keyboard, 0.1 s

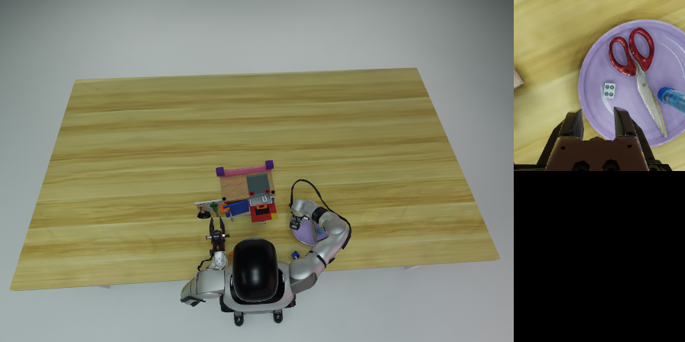R 167 1190 408, 10 98 16, 94 -4 -35, 27. L -182 1171 382, -14 -8 99, -99 0 -14, 26. Camera 1299, -1 89 46, 100 1 0

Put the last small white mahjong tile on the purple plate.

R> a14 r25 k1 q4
